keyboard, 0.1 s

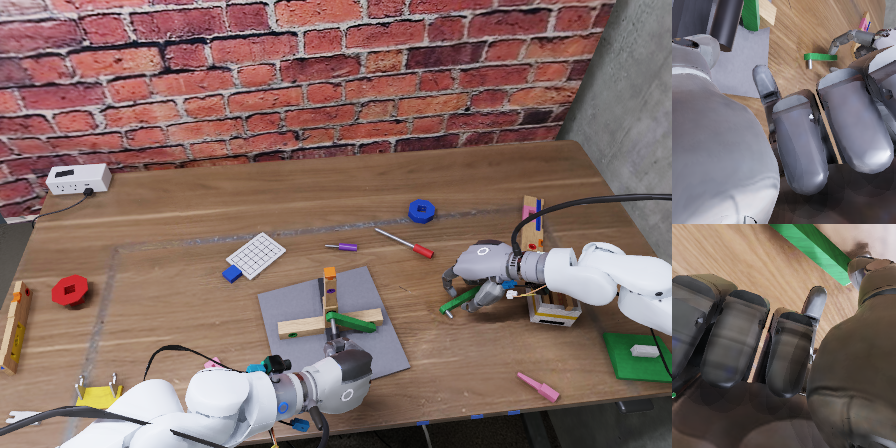R 252 823 497, -4 100 -2, 48 0 -87, 23, tips -56 -149 229, -53 -178 229, -26 -147 132, -5 -150 127, 11 -158 120. L 4 754 338, -6 51 86, 99 -7 12, 29, tips -73 149 216, -72 186 217, -34 149 119, -14 153 120, 4 157 115. Camera 873, 0 76 65, 100 0 0

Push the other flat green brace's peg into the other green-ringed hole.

R> d3 f1 w1 q1 l1 z3 L> z3
